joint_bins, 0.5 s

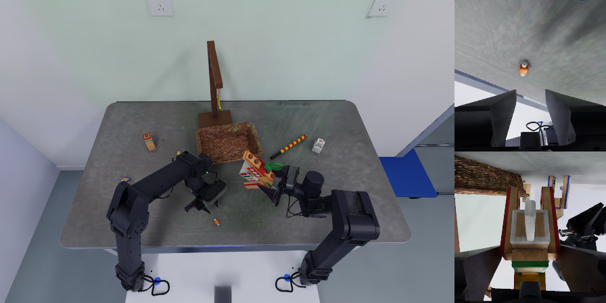R joints -5 99 26 56 -69 -22, 328 -163 128, 40 91 -5, -91 40 -6, 63. L joints -35 110 84 -68 31 106, 232 36 80, -39 -38 -84, 67 -74 3, 33. Camera -92 -8 955, 56 -2 -83, -3 -100 1

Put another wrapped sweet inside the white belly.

128 128 128 128 128 128 63 124 134 124 134 125 135 96
